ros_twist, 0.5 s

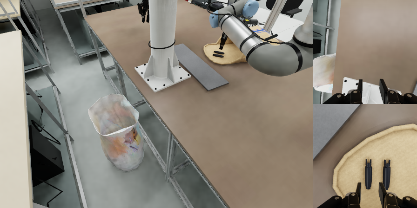R 409 -65 85, 0 0 -100, 81 58 0, 33. L 11 247 237, -26 2 -97, 96 12 -25, 33. Camera -474 -682 634, 34 57 -75, 85 -52 -2

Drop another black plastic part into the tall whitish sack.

right_twist: {linear: {x: -0.002, y: 0.001, z: -0.056}, angular: {x: 0.00, y: 0.00, z: 0.00}}
right_gripper: {position: 0.033}
left_twist: {linear: {x: 0.000, y: 0.000, z: 0.000}, angular: {x: 0.00, y: 0.00, z: 0.00}}
left_gripper: {position: 0.033}
